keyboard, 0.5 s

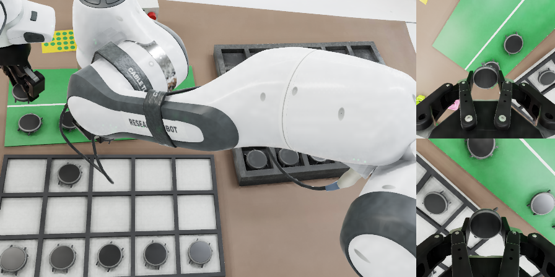R -85 767 467, -3 100 -2, 66 3 75, 46. L -255 758 542, 3 100 1, 76 -2 -65, 46. Camera 858, 13 85 51, 99 -15 0

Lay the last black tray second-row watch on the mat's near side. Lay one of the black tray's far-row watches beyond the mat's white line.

R> a7 f37 w45 x40 L> a7 f37 w47 x40
